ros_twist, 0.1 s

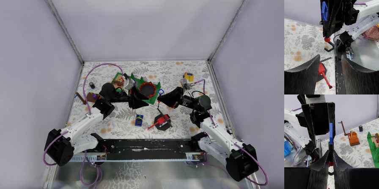R 187 -72 323, 26 94 23, 93 -17 -34, 9. L 175 2 316, 1 -100 4, -96 0 30, 42. Camera -170 14 965, 51 2 -86, 0 -100 -2

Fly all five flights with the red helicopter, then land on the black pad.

right_twist: {linear: {x: 0.031, y: -0.105, z: 0.005}, angular: {x: 0.00, y: -0.07, z: -0.14}}
right_gripper: {position: 0.000}
left_twist: {linear: {x: -0.043, y: -0.021, z: -0.128}, angular: {x: 0.36, y: -0.10, z: 0.28}}
left_gripper: {position: 0.053}
